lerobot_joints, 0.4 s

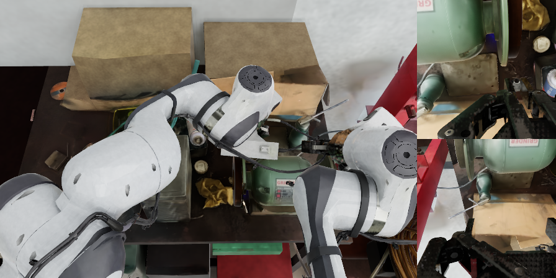R joints -6 -63 -5 -161 0 128 -10, 350 -303 405, 49 1 -87, 2 100 2, 88. L joints -19 1 -22 -122 7 129 -43, 444 -112 268, 14 0 -99, 6 100 1, 16. Camera -43 -29 1159, 48 1 -88, 1 -100 -1
{"right_j1.pos": -6.0, "right_j2.pos": -63.0, "right_j3.pos": -5.5, "right_j4.pos": -161.2, "right_j5.pos": -0.4, "right_j6.pos": 127.5, "right_j7.pos": -9.8, "right_grip.pos": 100, "left_j1.pos": -19.1, "left_j2.pos": 1.2, "left_j3.pos": -22.2, "left_j4.pos": -121.9, "left_j5.pos": 7.0, "left_j6.pos": 129.3, "left_j7.pos": -43.4, "left_grip.pos": 18}

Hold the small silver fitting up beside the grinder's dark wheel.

{"right_j1.pos": -6.0, "right_j2.pos": -63.0, "right_j3.pos": -5.5, "right_j4.pos": -161.2, "right_j5.pos": -0.4, "right_j6.pos": 127.5, "right_j7.pos": -9.8, "right_grip.pos": 100, "left_j1.pos": -20.2, "left_j2.pos": 21.4, "left_j3.pos": -20.8, "left_j4.pos": -97.4, "left_j5.pos": 12.3, "left_j6.pos": 122.0, "left_j7.pos": -39.9, "left_grip.pos": 0}
